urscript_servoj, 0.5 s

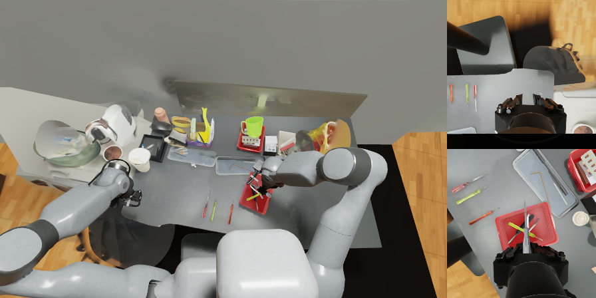R joints 65 72 -133 111 125 -29 1, 384 -173 122, -1 1 -100, 77 -64 -1, 19. L joints 78 43 -22 -120 50 -46 9, 334 369 241, 1 0 -100, 23 97 0, 28. Camera 50 31 1386, 40 -2 -92, -3 -100 1
servoj([1.1306, 1.2595, -2.3250, 1.9366, 2.1825, -0.5079, 0.0090]) # right
rq_move(200) # right
servoj([1.3621, 0.7534, -0.3791, -2.0882, 0.8679, -0.7946, 0.1573]) # left
rq_move(177) # left

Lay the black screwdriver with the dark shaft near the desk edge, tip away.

servoj([1.1237, 1.2744, -2.3220, 1.9317, 2.2725, -0.4876, 0.0542]) # right
rq_move(255) # right
rq_move(173) # left
